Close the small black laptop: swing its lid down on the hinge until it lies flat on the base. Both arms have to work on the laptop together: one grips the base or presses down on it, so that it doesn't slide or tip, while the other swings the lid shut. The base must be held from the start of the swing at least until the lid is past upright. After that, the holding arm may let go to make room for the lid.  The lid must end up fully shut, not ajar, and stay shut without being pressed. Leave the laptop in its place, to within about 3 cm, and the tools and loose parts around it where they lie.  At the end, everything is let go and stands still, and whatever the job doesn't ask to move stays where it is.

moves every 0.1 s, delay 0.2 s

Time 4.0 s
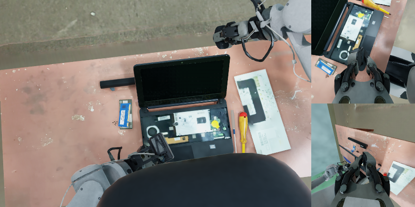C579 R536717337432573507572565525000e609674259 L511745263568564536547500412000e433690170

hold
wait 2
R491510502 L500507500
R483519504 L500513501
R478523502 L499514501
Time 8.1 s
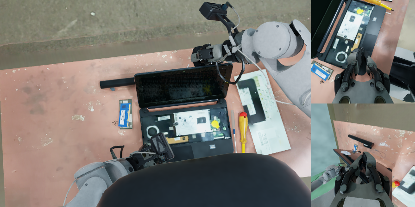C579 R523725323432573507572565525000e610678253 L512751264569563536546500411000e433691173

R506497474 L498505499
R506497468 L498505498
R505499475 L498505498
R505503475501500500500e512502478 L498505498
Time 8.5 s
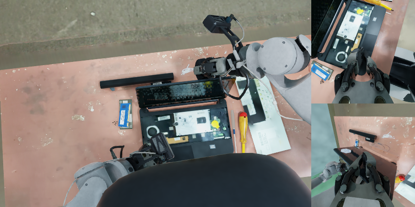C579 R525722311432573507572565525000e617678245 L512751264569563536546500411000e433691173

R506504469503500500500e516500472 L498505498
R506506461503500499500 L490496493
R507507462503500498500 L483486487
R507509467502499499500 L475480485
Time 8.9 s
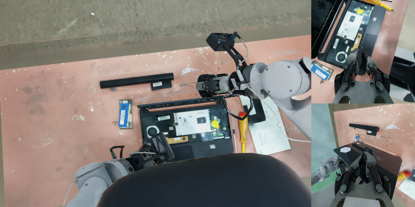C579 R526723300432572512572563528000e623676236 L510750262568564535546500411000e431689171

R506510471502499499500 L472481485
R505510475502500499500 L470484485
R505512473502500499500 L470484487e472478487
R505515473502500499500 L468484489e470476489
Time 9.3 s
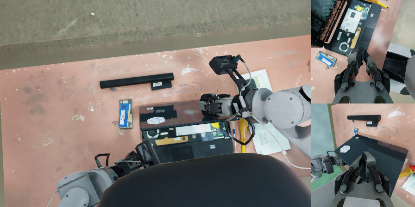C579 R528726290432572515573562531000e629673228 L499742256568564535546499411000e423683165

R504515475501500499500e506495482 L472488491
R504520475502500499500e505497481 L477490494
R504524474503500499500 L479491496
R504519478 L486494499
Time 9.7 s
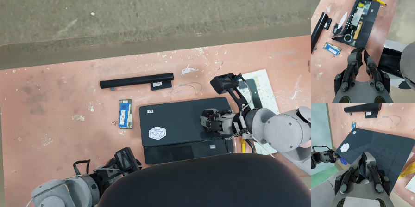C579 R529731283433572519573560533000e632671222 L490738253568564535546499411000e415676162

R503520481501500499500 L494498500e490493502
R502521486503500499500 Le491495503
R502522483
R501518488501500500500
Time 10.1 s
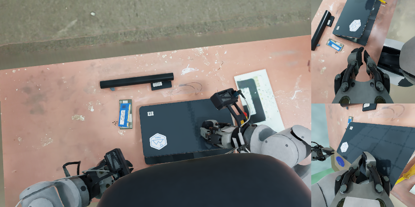C579 R531740276434572522574557535000e633670217 L486737253568564535547500412000e412673161

R501515493
R501515493500500500500
R501512495501501499500
R500509496
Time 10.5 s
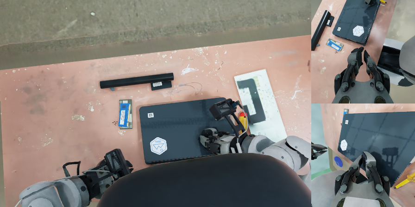C579 R531746273434571523574557537000e632671215 L486737253568564535546500411000e411673162

R500508496
R500507498
R500507498
R500506498 Le495497502
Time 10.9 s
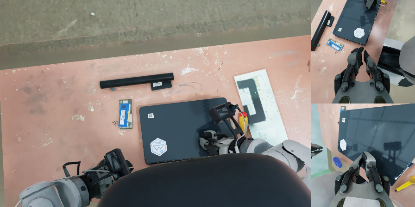C579 R531749273435572524575556536000e631672214 L486736253568564536547500412000e411673162

R500506498501500500500 Le495497502
R500504499
R501504498
R502504498
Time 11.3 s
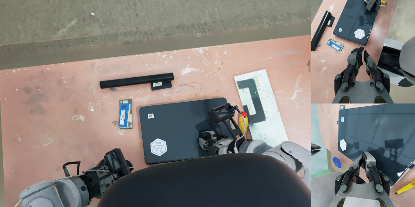C579 R531750273434571525574556537000e631672214 L486736253568564536547500412000e410672162

R502504498
R502504498
R502504498
R502504498
R502504498
R502504498
R502504498
R502504498
R502504498
R502504498
R505487499499500499540 L491488502500500500540
R508470500499500499540 L481475504500500500540
R515458506500499500540 L473468506501500501540
R521458508500499500540 L472467505501500502540
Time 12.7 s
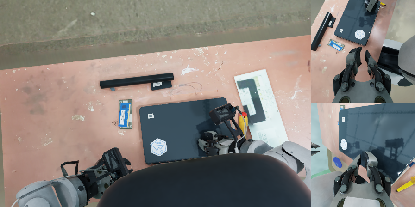C579 R533743273434571525574556536035e635666215 L482729254569563536547499412035e406668162

R528462511501499499540 L471467505500500502540
R531464511501499498540 L472467505500500501540
R532472510501499497540 L474471505500500501540e481471502
R530478508501498497535 L476475504500500502537e483472502
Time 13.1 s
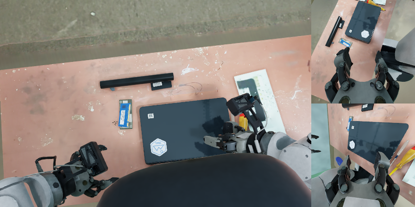C579 R541728277433570525574558535085e640648222 L473717256569563536547499412083e400660162

R523488503500497496521 L483483503500500502523
R518495501500497496508e487452527 L489490502500500501509
R507496500e492477514 L495496500
R505501499 L497499500e497494501
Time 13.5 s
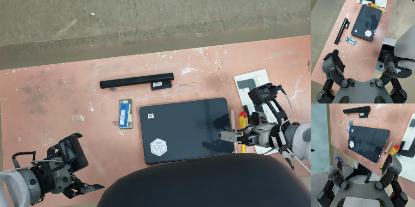C579 R550721280434570525574556537120e641622235 L466709258568564536547500412120e395652163

R501501499 Le497495501
hold
hold
hold
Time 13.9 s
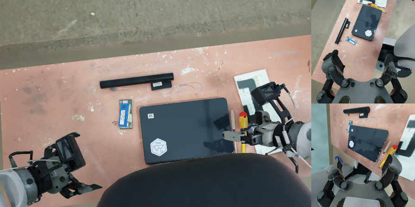C579 R550721280434571525574556537120e639618237 L466709257568564536547500412120e395651163

hold
hold
hold
hold
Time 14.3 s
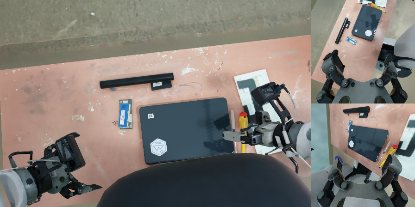C579 R550721280434571525574556537120e639618237 L465709257568564536547500412120e395651163

hold
hold
hold
hold
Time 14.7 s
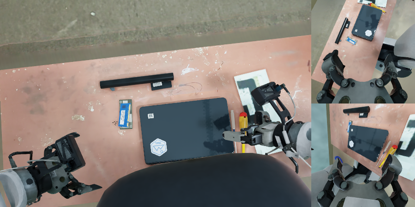C579 R550721280434571525574556537120e639618238 L465709257568564536547500412120e395651163

hold
hold
hold
hold
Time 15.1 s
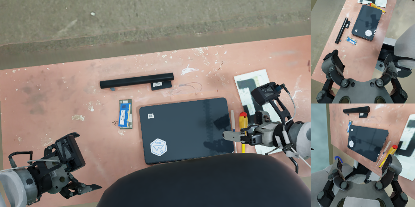C579 R550721280434571525574556537120e639618238 L465709257568564536547500412120e395651163

done
